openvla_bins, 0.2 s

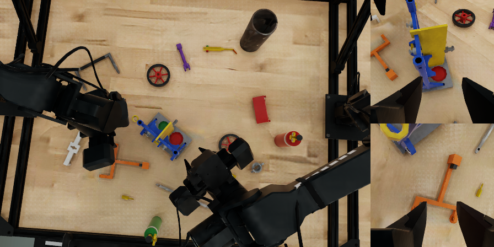R -178 40 640, 24 44 87, 20 85 -48, 28. L 22 76 584, -48 -45 75, 78 -62 12, 37. Camera 756, 0 -12 -99

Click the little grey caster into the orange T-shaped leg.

126 134 130 135 125 136 89 135 141 136 123 128 137 115
